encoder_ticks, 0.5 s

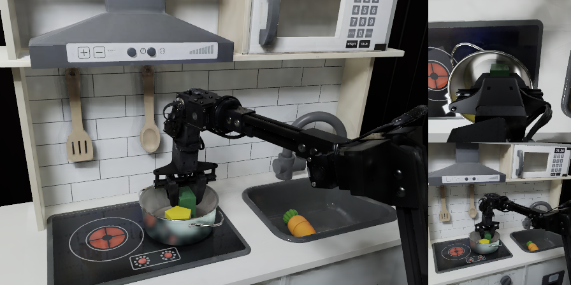R joints 15 22 -20 -2 82 19, 389 97 49, 11 0 -99, -8 -100 -1, 26. Camera -99 289 356, 83 -41 -38, -42 -90 4
2214,2296,1823,2029,2981,2266,26

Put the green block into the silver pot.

2217,2302,1852,2028,2948,2275,0
